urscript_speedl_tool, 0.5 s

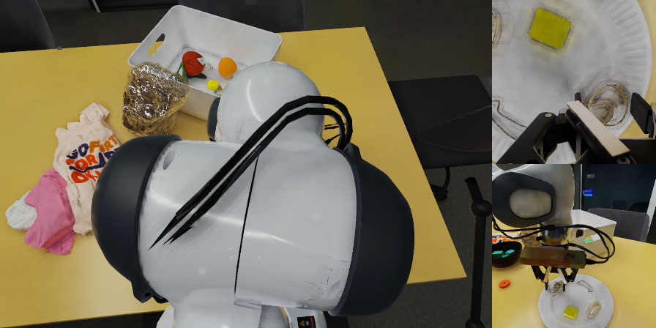R 64 788 403, -4 100 -7, -81 -7 -58, 54. Camera 820, 0 88 47, 100 0 0

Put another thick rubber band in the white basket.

speedl(in_tool([-0.001, 0.000, 0.000, 0.00, 0.00, 0.00]), a=5)
rq_move(216)
